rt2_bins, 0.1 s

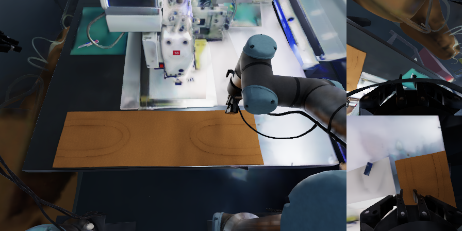R 448 -225 84, 0 1 -100, -98 21 0, 35. L 671 599 187, 33 -47 -82, 82 58 0, 36. Camera 69 0 753, 46 -1 -89, -1 -100 1

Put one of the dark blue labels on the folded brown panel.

0 141 118 125 128 128 119 155 128 128 128 128 128 128 150
